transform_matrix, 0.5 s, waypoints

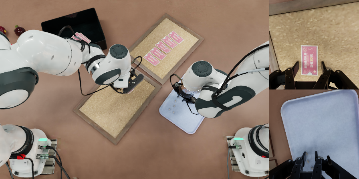R 226 -220 28, 1 0 -100, -73 -69 -1, 29. L 306 82 16, -1 0 -100, -69 73 1, 65. Camera -91 12 1038, 34 1 -94, 0 -100 -1
right matrix: 0.687 -0.727 0.005 0.226 -0.727 -0.686 0.003 -0.220 0.002 -0.006 -1.000 0.028; gripper: 0.029
left matrix: -0.726 -0.688 -0.007 0.306 -0.688 0.726 0.000 0.082 0.005 0.005 -1.000 0.016; gripper: 0.065

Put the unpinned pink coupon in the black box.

right matrix: 0.686 -0.727 0.003 0.226 -0.727 -0.686 0.002 -0.220 0.000 -0.003 -1.000 0.026
left matrix: -0.721 -0.693 -0.005 0.307 -0.693 0.721 0.000 0.080 0.004 0.004 -1.000 0.011
